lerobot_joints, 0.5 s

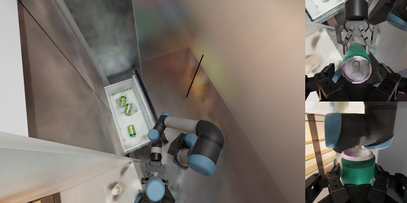R joints -185 -92 141 -34 -26 -13, 148 93 472, -34 94 11, -94 -34 0, 59. L joints -265 -135 115 -71 -90 -14, 148 92 597, 0 -1 -100, -94 -34 0, 85. Camera 200 10 1546, 16 -35 -92, -91 -42 0
{"right_j1.pos": -185.5, "right_j2.pos": -92.2, "right_j3.pos": 140.7, "right_j4.pos": -34.5, "right_j5.pos": -26.1, "right_j6.pos": -12.6, "right_grip.pos": 69, "left_j1.pos": -264.5, "left_j2.pos": -135.1, "left_j3.pos": 115.4, "left_j4.pos": -70.9, "left_j5.pos": -90.2, "left_j6.pos": -14.2, "left_grip.pos": 100}

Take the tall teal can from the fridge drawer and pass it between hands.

{"right_j1.pos": -185.5, "right_j2.pos": -92.2, "right_j3.pos": 140.7, "right_j4.pos": -34.5, "right_j5.pos": -26.1, "right_j6.pos": -12.6, "right_grip.pos": 22, "left_j1.pos": -264.5, "left_j2.pos": -136.1, "left_j3.pos": 119.4, "left_j4.pos": -73.5, "left_j5.pos": -90.2, "left_j6.pos": -14.4, "left_grip.pos": 95}
